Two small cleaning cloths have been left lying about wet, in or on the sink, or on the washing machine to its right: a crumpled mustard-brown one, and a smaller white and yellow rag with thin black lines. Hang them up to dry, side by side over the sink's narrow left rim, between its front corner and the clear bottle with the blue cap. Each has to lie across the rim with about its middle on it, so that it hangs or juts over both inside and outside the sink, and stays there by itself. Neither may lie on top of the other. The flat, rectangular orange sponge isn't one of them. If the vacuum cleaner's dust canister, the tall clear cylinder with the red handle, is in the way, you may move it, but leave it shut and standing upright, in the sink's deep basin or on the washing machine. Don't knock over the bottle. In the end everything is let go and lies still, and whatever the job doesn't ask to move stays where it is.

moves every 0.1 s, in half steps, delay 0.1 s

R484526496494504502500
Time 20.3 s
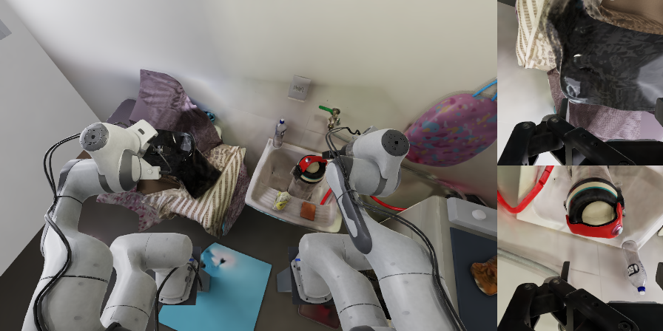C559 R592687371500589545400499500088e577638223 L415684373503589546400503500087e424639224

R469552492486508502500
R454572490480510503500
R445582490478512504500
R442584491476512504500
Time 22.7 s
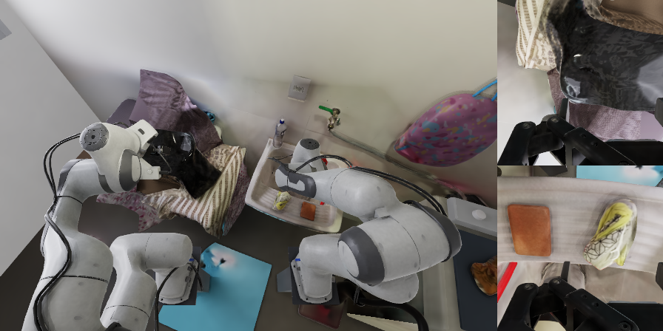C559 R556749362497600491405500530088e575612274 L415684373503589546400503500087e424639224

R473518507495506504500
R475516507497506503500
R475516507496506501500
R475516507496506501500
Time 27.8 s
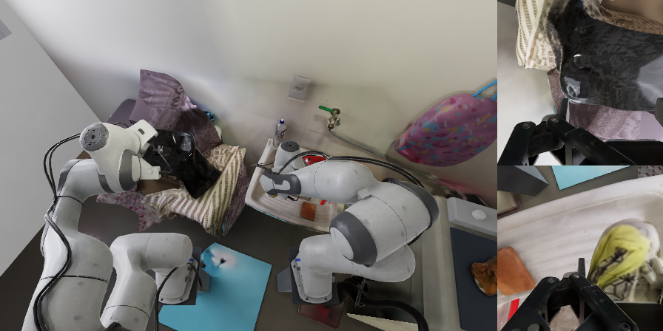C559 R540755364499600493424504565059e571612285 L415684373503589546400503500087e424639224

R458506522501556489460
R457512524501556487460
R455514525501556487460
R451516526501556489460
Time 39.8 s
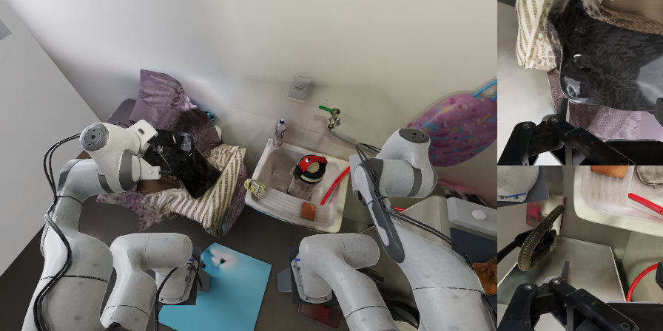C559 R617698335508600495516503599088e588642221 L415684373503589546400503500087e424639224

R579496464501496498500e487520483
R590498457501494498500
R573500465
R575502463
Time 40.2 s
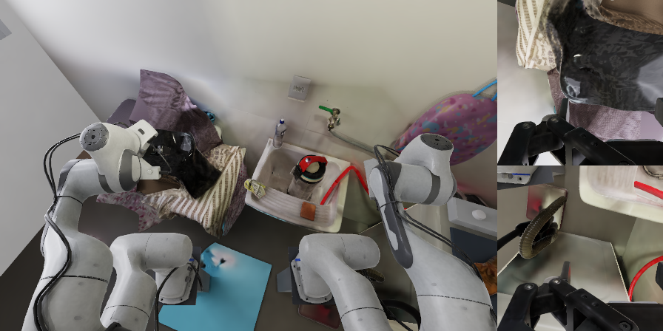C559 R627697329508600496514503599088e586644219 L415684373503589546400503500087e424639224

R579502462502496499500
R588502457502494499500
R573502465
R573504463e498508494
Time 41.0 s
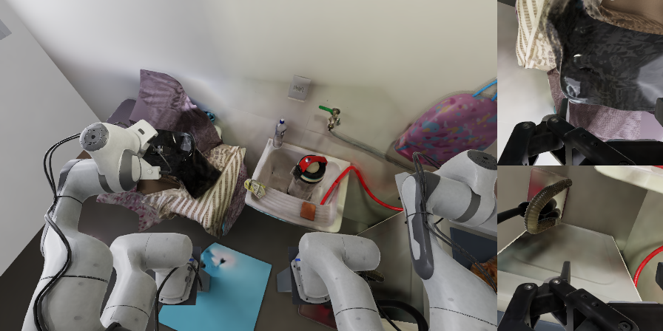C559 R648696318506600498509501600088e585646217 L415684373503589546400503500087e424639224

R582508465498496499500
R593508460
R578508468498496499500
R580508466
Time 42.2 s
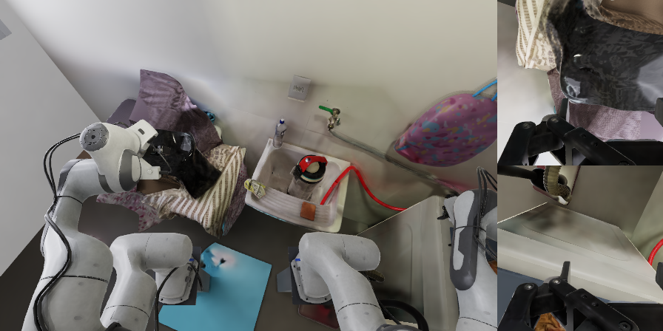C559 R678697299503600499503501600088e589645219 L415684373503589546400503500087e424639224

R594510479497496497500
R604510471497494497500
R588510480497496497500e541478528
R592510479497496497500e543478530
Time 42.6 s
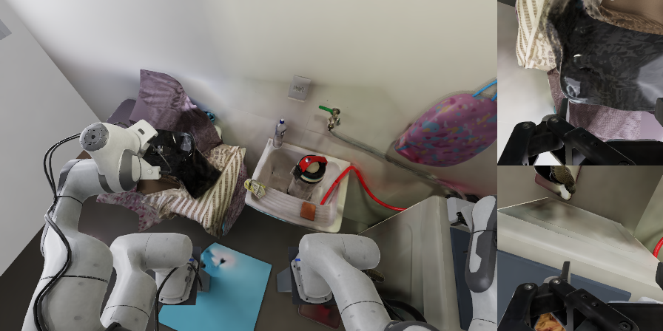C559 R688697293502600500501500600088e594644220 L415684373503589546400503500087e424639224

R595512476495494497500
R606512469495494495500
R589512478495496495500
R592514479495496495500
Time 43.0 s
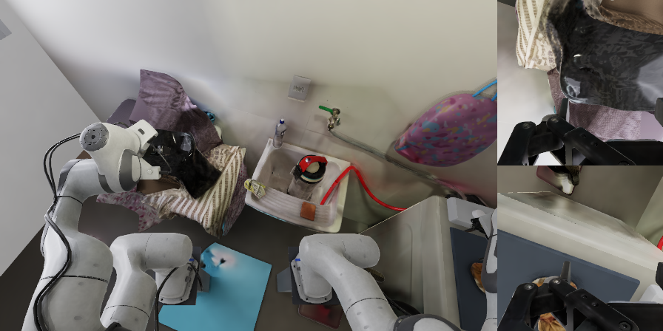C559 R699698288501600501499499600088e599643223 L415684373503589546400503500087e424639224

R597514476495496495500
R606516471495494497500
R592516479495496497500
R594516479495496497500
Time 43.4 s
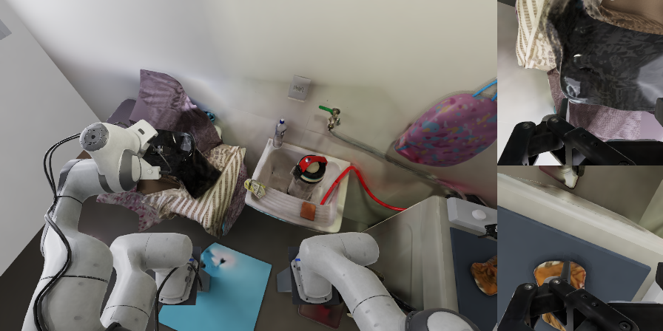C559 R709699283500600502496498600088e605643225 L415684373503589546400503500087e424639224

R597518476495496495500
R606518469493494496500
R589516476493496496500e556498537
R591518477493496498500
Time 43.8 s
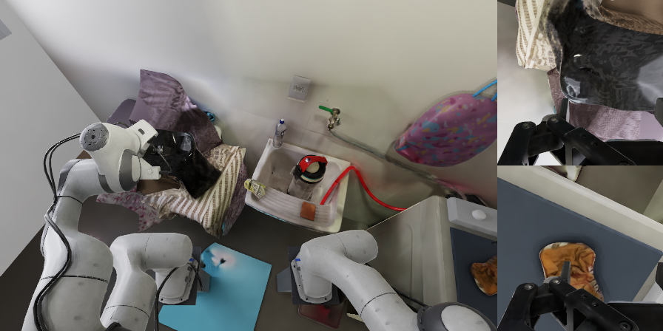C559 R720701279500600503494497600088e612644227 L415684373503589546400503500087e424639224

R595520474493496498500
R602520470493494496500
R589518476491496496500
R582518480491496498500
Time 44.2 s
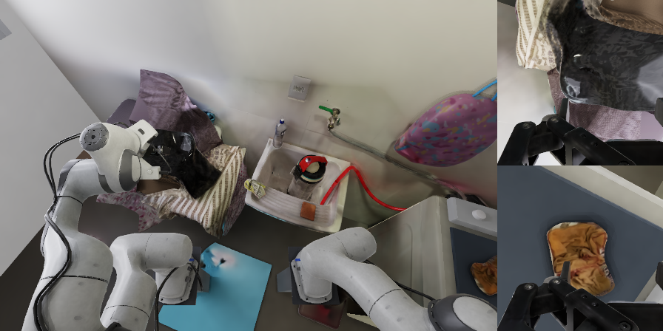C559 R731703274500600503492497600088e620646231 L415684373503589546400503500087e424639224

R572516484493496498500
R565516486494496500500
R557518489494498500500
R550520493494498500500
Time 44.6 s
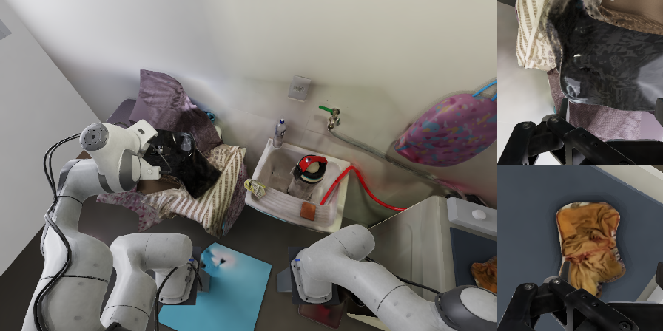C559 R739703270500600503490497599088e626648235 L415684373503589546400503500087e424639224

R545522496
R541522497
R537522498
R537522498
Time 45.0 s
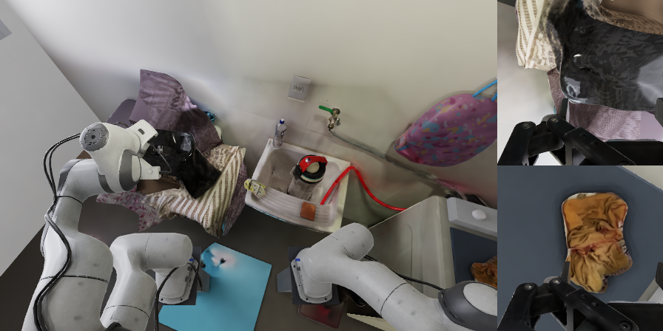C559 R743704269500600502490498599088e629649237 L415684373503589546400503500087e424639224

R537522500
R532520502
R526520505
R522518506
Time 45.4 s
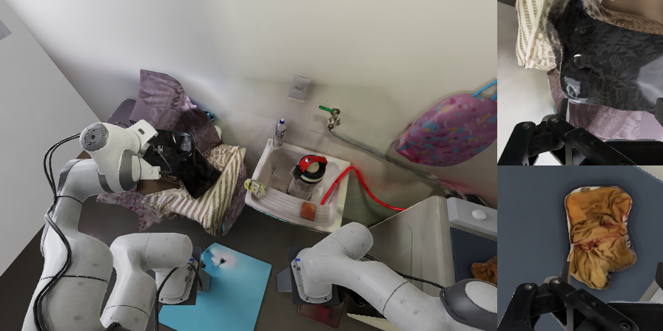C559 R746704268500600502490498599088e631650238 L415684373503589546400503500087e424639224

R519518507
R519518507494498500500
R515516508
R510512506
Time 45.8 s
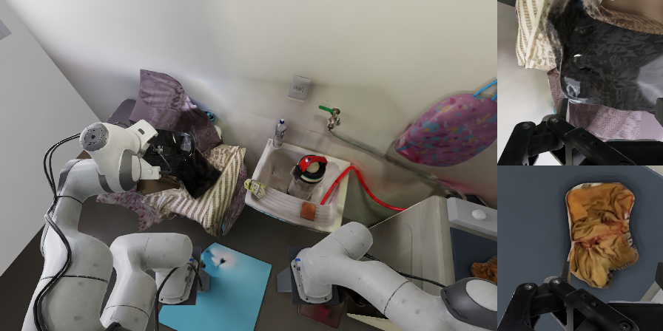C559 R747706268500600501489499599088e632651239 L415684373503589546400503500087e424639224

R506506500
R501500498
R499496496
R498496499
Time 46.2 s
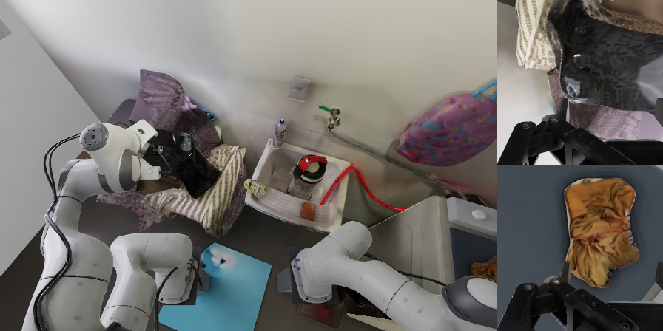C559 R749707269500600500489500599088e634652240 L415684373503589546400503500087e424639224

hold
hold
hold
hold
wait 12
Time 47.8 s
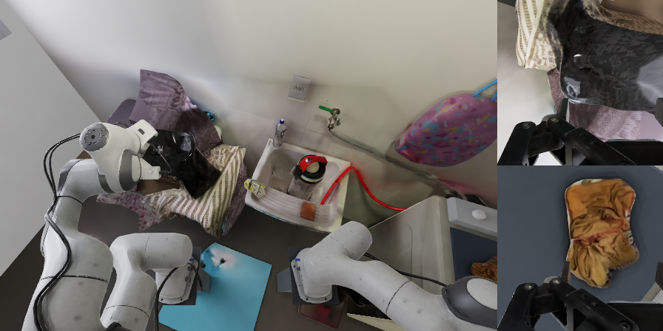C559 R748707268500600500488500599088e634652240 L415684373503589546400503500087e424639224

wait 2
R523520502500502500494
R546540502500502500494
R561554504500504500495
R581566507
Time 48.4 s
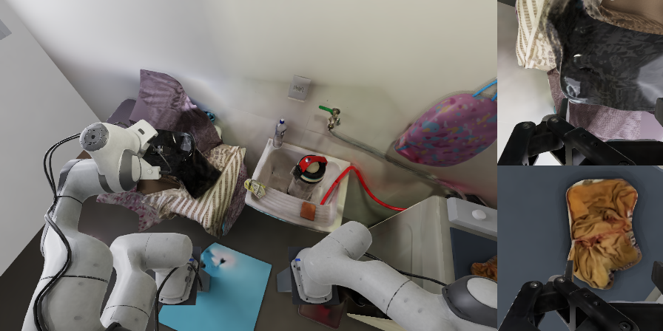C559 R749709268499600499489501599081e635653241 L415684373503589546400503500087e424639224

R594572510
R594572510503502497500
R593578508
R589584507
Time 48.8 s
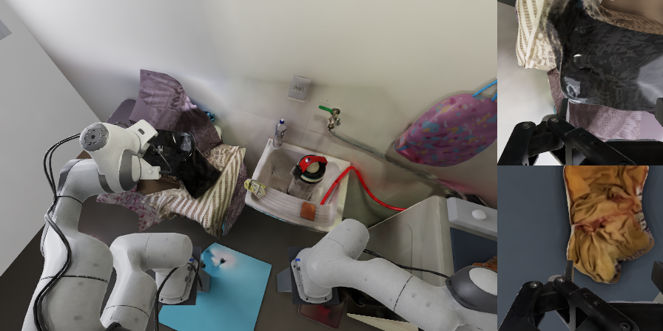C559 R758717269499600498491502600082e642658246 L415684373503589546400503500087e424639224

R582582504506502498500
R565590503
R550590501
R537582500
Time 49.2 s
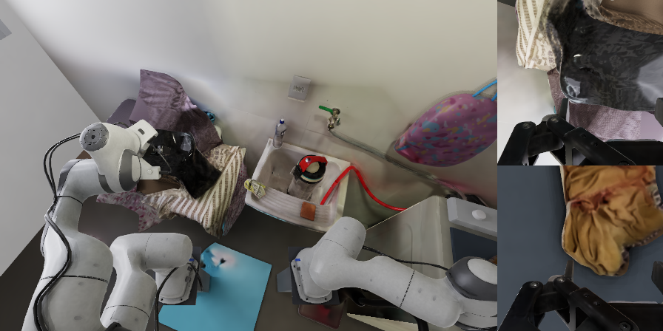C559 R766727270499600499493500600082e649666252 L415684373503589546400503500087e424639224

R529570498
R525558499
R523546500
R521538501
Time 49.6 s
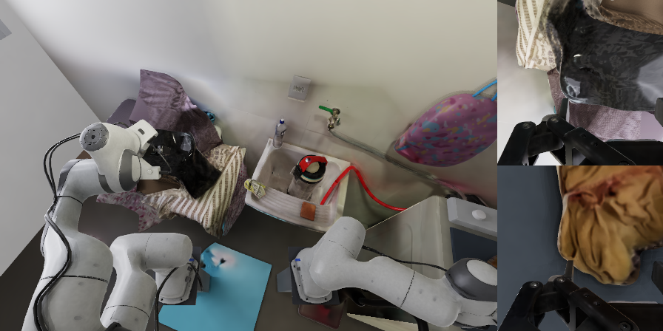C559 R768735270498600501494499600082e651670252 L415684373503589546400503500087e424639224

R519530501497496497460
R519526501497496497460
R517524502497496497460
R516524500497496497460
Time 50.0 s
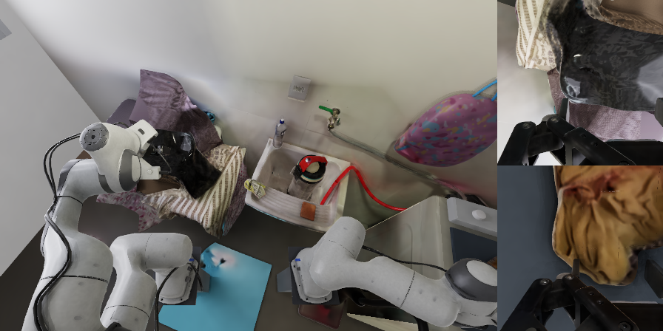C559 R768736270499600501494499600065e651671252 L415684373503589546400503500087e424639224

R516524498497496497460
R513530503499496498460
R511538501500496500460
R508544500500496500460
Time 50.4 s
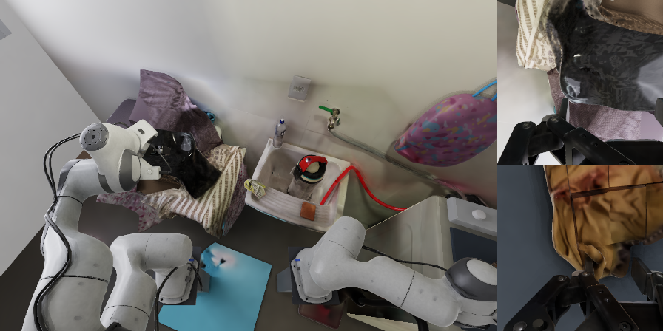C559 R769733270501600500494500600039e651670253 L415684373503589546400503500087e424639224

R506554500499496502468
R505556496499498502486
R507554494499498502489
R507554496499498502490
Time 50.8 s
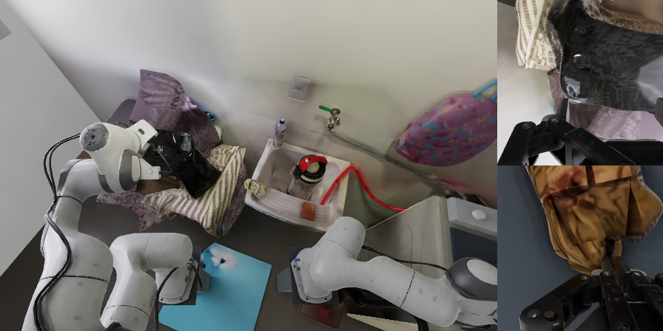C559 R769733270501600500493500600011e650670253 L415684373503589546400503500087e424639224

R507554496499498502490
R507554496
R505554496
R505554496
R505554496
R505546496
R505538496
R505532496
R505526496
R505518496
R505512496
R505512496
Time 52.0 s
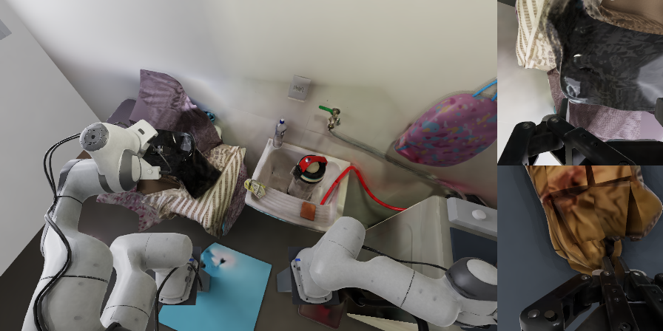C559 R769733270501600500493500600010e650670253 L415684373503589546400503500087e424639224

R505512496
R505512496
R505512496
R506514498
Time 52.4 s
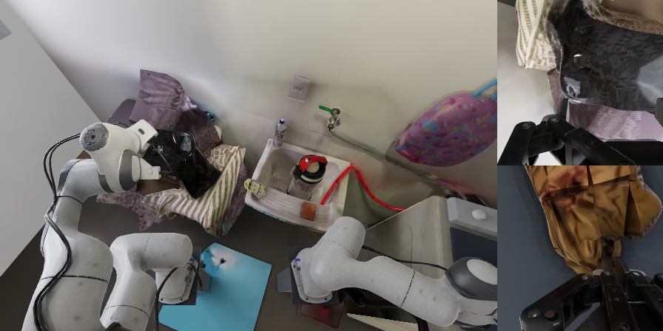C559 R769732270501600500493500600010e651670253 L415684373503589546400503500087e424639224

R506514500
R506512500
R506512500
R506512500
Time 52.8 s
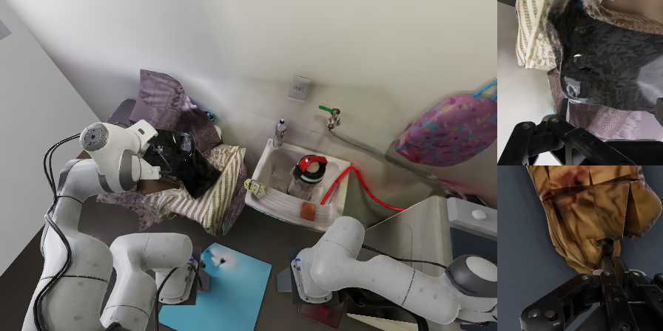C559 R770733270500600500492500600010e651670254 L415684373503589546400503500087e424639224

R506512500
R506512500
R506510500
R504512501
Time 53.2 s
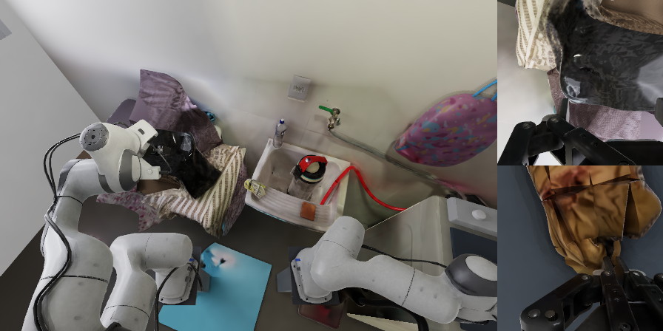C559 R770733270499600500492500600009e652670255 L415684373503589546400503500087e424639224

R504512501
R504490501
R504470501
R502452501
R498434501
R488410501
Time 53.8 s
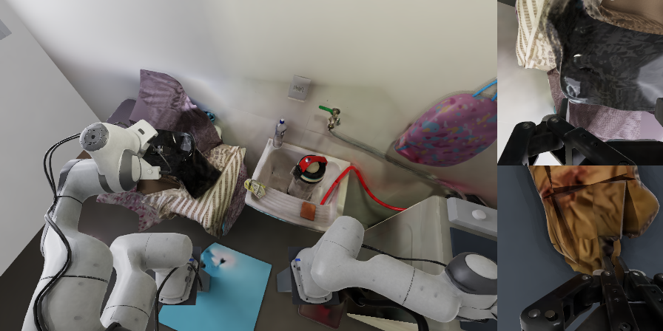C559 R770731270500600500492500600009e652670256 L415684373503589546400503500087e424639224

R477390500
R468378503
R460376505
R450378507502494499491
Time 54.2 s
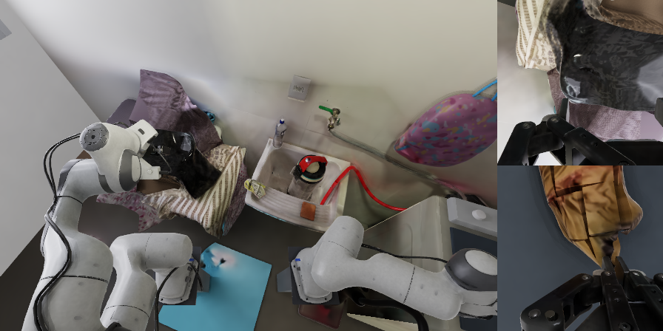C559 R769719269500600499493501600009e651666258 L415684373503589546400503500087e424639224

R442382510502492501491
R430386511502484501491
R421390513501478502491
R413394516499474502491
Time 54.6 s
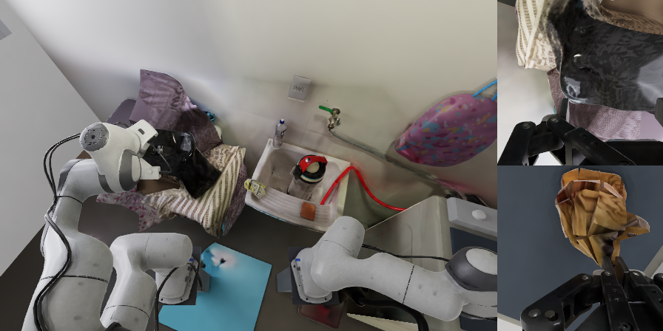C559 R764703270501600501488499599009e648659257 L415684373503589546400503500087e424639224

R409396517498472501492
R427428512496480501492
R444458507496488501492
R460484505497494503492
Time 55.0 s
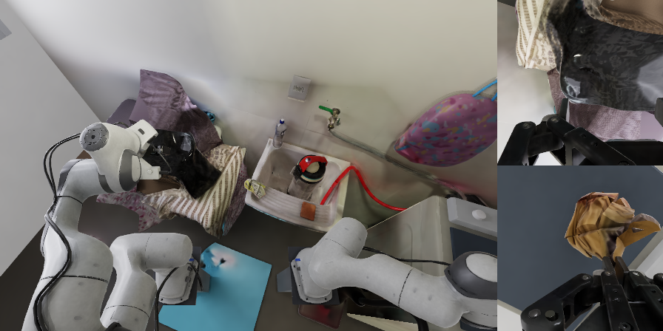C559 R756689272501600502477499597009e642652253 L415684373503589546400503500087e424639224

R471496508
R475498507
R477494506
R478492504
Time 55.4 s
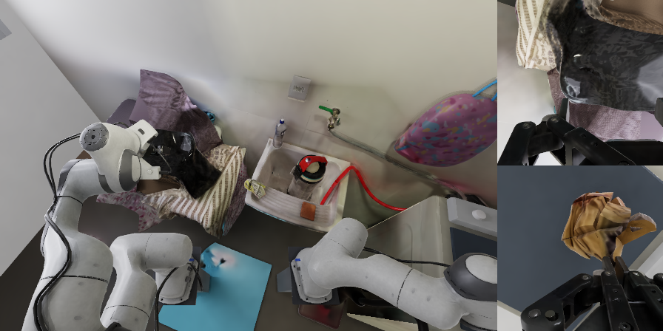C559 R754689272500600501476499597009e641650252 L415684373503589546400503500087e424639224

R485492504
R491492505
R497496505
R502500506
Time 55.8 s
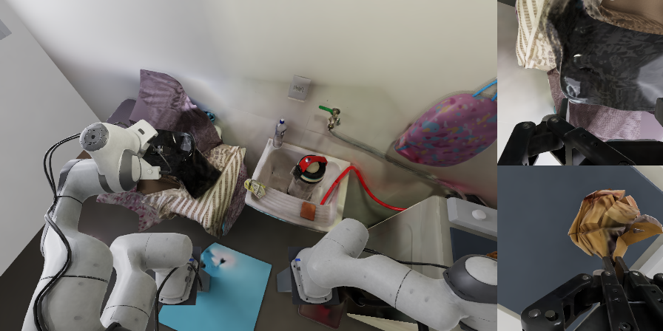C559 R751688272499600500474499597009e639649251 L415684373503589546400503500087e424639224

R505502503
R504504501
R506502500
R506502500
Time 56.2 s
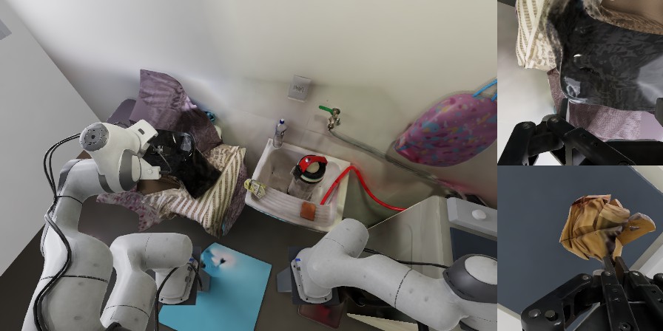C559 R751687272499600500475500597009e639648251 L415684373503589546400503500087e424639224

R506502500
R507502502
R504502501
R504504501
